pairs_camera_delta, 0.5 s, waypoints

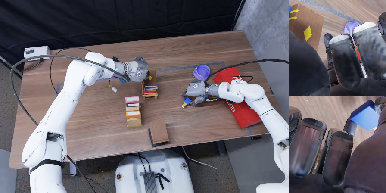R 248 21 1098, 2 41 91, 68 66 -31, 29, tips -52 -146 238, -49 -185 239, -25 -147 137, -3 -149 134, 15 -155 126. L -35 -131 950, 0 -49 87, 100 0 0, 79, tips -83 121 228, -86 216 227, -35 153 129, -16 156 127, 5 164 120. Camera 1038, 0 -44 -90

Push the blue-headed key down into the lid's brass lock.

R: position x=+99 y=-27 z=-64 rotation rx=+17.4 ry=+29.5 rz=+2.5 grip=-13 thumb thumb_x=+0 thumb_y=+0 thumb_z=+0 index index_x=+0 index_y=+0 index_z=+0 middle middle_x=+0 middle_y=+0 middle_z=+0 | L: position x=+0 y=+0 z=+0 rotation rx=+0.0 ry=+0.0 rz=+0.1 grip=+3 thumb thumb_x=+0 thumb_y=+0 thumb_z=+0 index index_x=+0 index_y=+0 index_z=+0
